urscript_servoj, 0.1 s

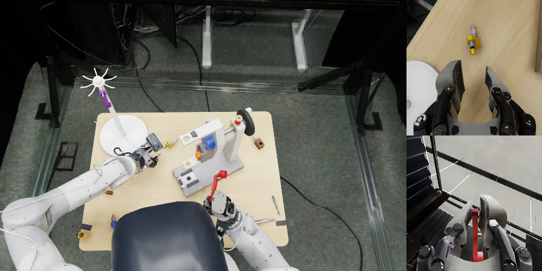R joints -102 -56 61 -122 -111 42 -55, 236 -84 436, 8 40 91, -21 -89 40, 8. L joints 35 -50 2 -81 38 1 -9, 538 111 59, 60 -53 -60, -77 -60 -24, 31. Camera 17 -44 1255, 44 -3 -90, -1 -100 2
servoj([-1.7879, -0.9827, 1.0684, -2.1377, -1.9453, 0.7287, -0.9558]) # right
rq_move(239) # right
servoj([0.6074, -0.8789, 0.0290, -1.4059, 0.6719, 0.0125, -0.1604]) # left
rq_move(192) # left

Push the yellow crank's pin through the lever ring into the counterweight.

rq_move(255) # right
servoj([0.6085, -0.8952, 0.0177, -1.3868, 0.6234, 0.0106, -0.1765]) # left
rq_move(193) # left
